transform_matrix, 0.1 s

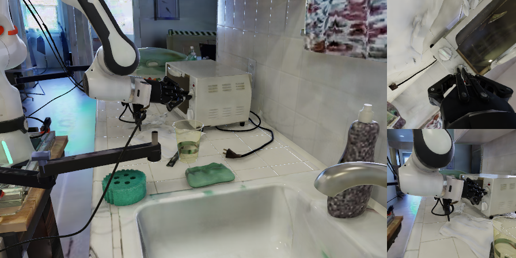R 587 -4 136, 94 27 -22, -5 74 67, 11. Camera 366 -1060 429, 21 91 -36, 97 -22 0
matrix: -0.344 -0.049 0.938 0.587 0.621 0.737 0.266 -0.004 -0.705 0.674 -0.223 0.136; gripper: 0.011

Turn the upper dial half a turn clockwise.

matrix: -0.317 0.133 0.939 0.587 0.913 0.312 0.264 -0.005 -0.258 0.941 -0.220 0.137; gripper: 0.000
